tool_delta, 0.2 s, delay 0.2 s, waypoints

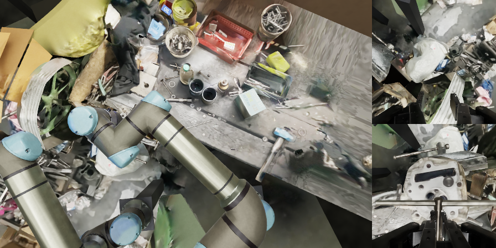R -240 920 95, 7 99 10, -82 0 57, 10. L -572 842 15, 0 100 0, -94 0 -34, 44. Camera 1229, 0 100 9, 100 0 0

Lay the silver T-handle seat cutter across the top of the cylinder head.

R500499523500500500490 L500500500500500501501
